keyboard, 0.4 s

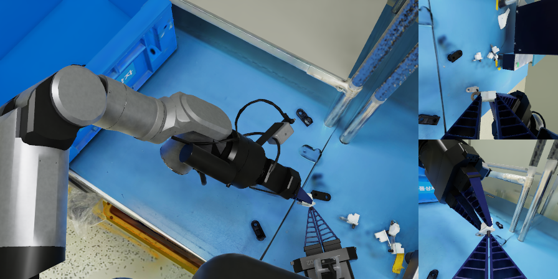R 203 992 129, -21 6 98, 96 -18 22, 5. L 188 985 154, 77 60 -23, 54 -79 -29, 21. Camera 1132, 0 96 27, 100 0 0

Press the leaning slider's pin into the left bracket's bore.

R> z28 L> x21
